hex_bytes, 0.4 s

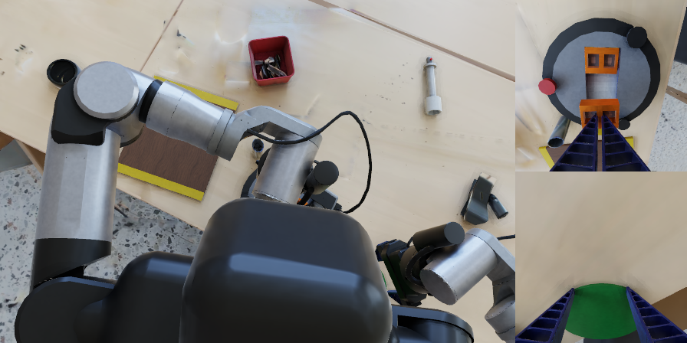R 272 969 -19, -12 99 -5, 37 0 -93, 70. L 35 889 154, 0 100 0, -45 0 -89, 7. Camera 983, 0 98 22, 100 0 0

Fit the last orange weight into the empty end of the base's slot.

80080080080080080053C82C80E8BE80F80686AFFF
